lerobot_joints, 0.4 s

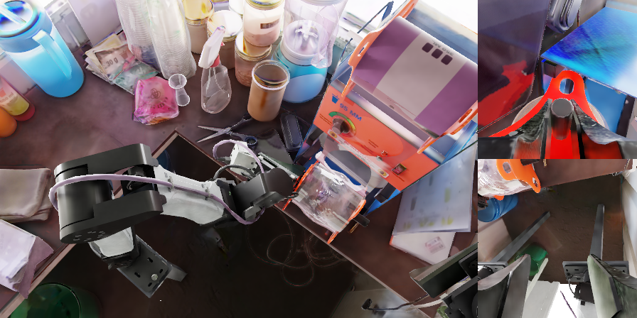R joints -14 83 101 -88 -16 5, 254 -243 279, 39 18 -90, -22 -93 -29, 61. L joints -36 99 35 27 -31 -111, 376 31 55, 86 2 -51, 51 0 86, 17. Camera 77 -30 798, 30 23 -92, 61 -79 0
{"right_j1.pos": -14.3, "right_j2.pos": 82.8, "right_j3.pos": 101.4, "right_j4.pos": -88.2, "right_j5.pos": -16.0, "right_j6.pos": 5.0, "right_grip.pos": 70, "left_j1.pos": -36.0, "left_j2.pos": 98.6, "left_j3.pos": 35.4, "left_j4.pos": 26.7, "left_j5.pos": -31.4, "left_j6.pos": -110.8, "left_grip.pos": 20}

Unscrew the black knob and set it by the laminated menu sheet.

{"right_j1.pos": -18.0, "right_j2.pos": 74.9, "right_j3.pos": 89.3, "right_j4.pos": -87.2, "right_j5.pos": -31.2, "right_j6.pos": 19.2, "right_grip.pos": 69, "left_j1.pos": -35.5, "left_j2.pos": 89.4, "left_j3.pos": 33.3, "left_j4.pos": 21.9, "left_j5.pos": -27.1, "left_j6.pos": -111.3, "left_grip.pos": 0}
